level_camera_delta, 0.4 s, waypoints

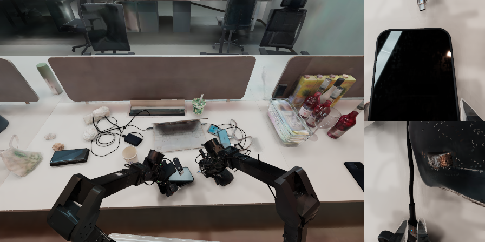R 104 777 402, -33 92 20, 44 34 -83, 10. L -28 775 356, 55 81 22, 40 -2 -91, 82. Camera 815, 1 73 69, 100 -1 0

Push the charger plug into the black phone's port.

R487492502509507506490 L507492503501499499459
